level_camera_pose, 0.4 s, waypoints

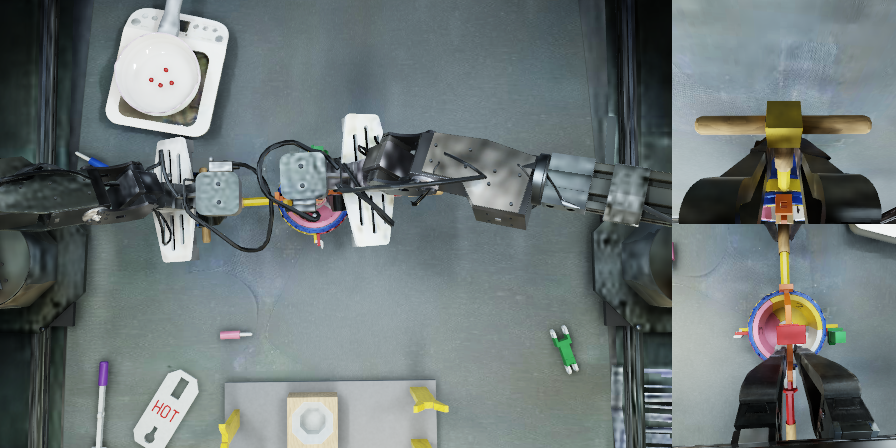R -2 738 90, -47 88 -2, -7 -1 100, 6. L -152 784 80, 49 87 4, -6 -1 100, 13. Camera 849, 0 100 7, 100 0 0
R499685272453588498493499600006 L462696270549587504494499600013

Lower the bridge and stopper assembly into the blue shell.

R498685273452588498494499600002 L462696270549587504494499600002
